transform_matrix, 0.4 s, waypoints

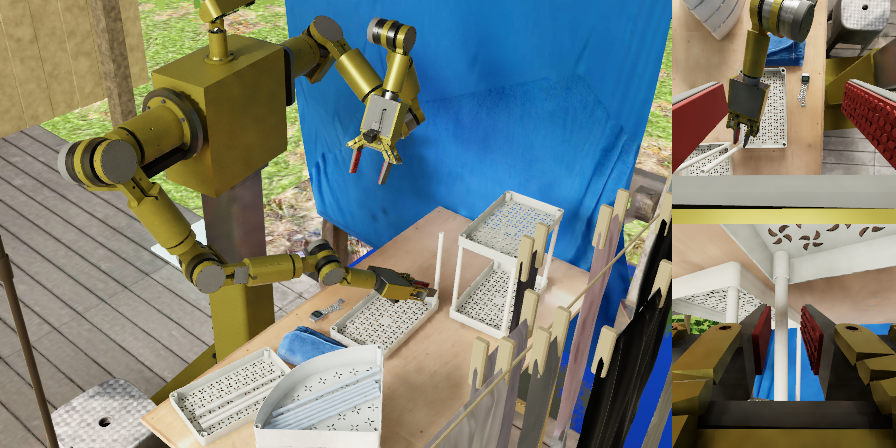R 509 185 76, 36 79 -50, -91 41 0, 23. L 359 104 417, -3 -42 -91, -100 7 -1, 80. Camera 1217 -1297 1401, -46 68 -56, 83 56 0
right matrix: -0.207 -0.911 0.357 0.509 -0.459 0.412 0.787 0.185 -0.864 -0.001 -0.503 0.076; gripper: 0.023
left matrix: -0.070 -0.997 -0.027 0.359 -0.903 0.075 -0.423 0.104 0.424 -0.005 -0.906 0.417; gripper: 0.080

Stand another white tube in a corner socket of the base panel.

right matrix: -0.293 -0.915 0.277 0.462 -0.694 0.402 0.597 0.064 -0.657 -0.017 -0.753 0.161; gripper: 0.031
left matrix: -0.070 -0.997 -0.026 0.357 -0.904 0.075 -0.422 0.105 0.422 -0.006 -0.906 0.414; gripper: 0.083
